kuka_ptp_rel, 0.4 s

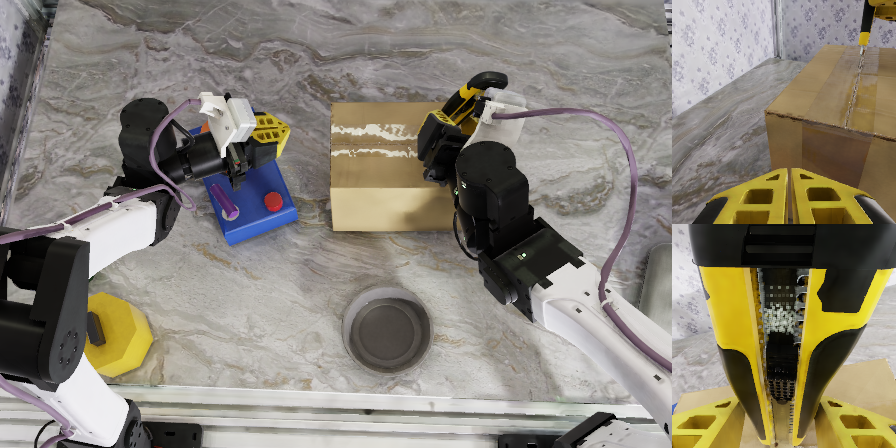R joints 33 81 51 9 23 30, 398 -120 234, 93 15 -33, 3 -94 -35, 35. L joints -10 104 49 41 56 12, 413 103 171, 41 -90 -14, -91 -42 0, 0. Camera -3 -5 935, 35 3 -94, 4 -100 -2

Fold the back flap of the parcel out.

R: PTP_REL {A1 -0.09, A2 -0.01, A3 0.08, A4 -0.07, A5 -0.09, A6 -0.18}
R: GRIP(0.0)
